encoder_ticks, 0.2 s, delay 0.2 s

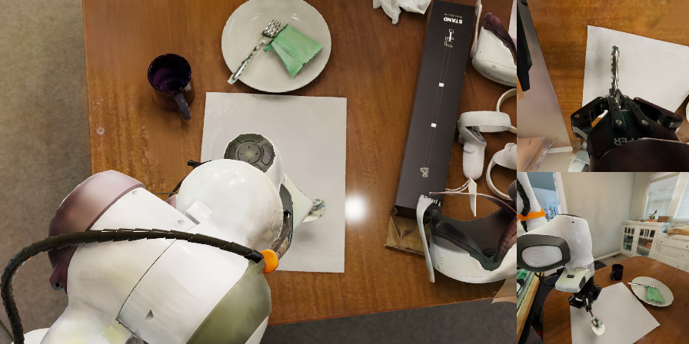R joints -47 18 11 -151 -39 171 82, 358 -212 75, 1 -7 -100, 99 13 0, 11. Camera 15 -216 1390, 31 1 -95, 4 -100 0
1508,2257,2174,334,1607,3992,2985,11

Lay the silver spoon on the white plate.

1500,2285,2222,389,1636,3955,2929,0
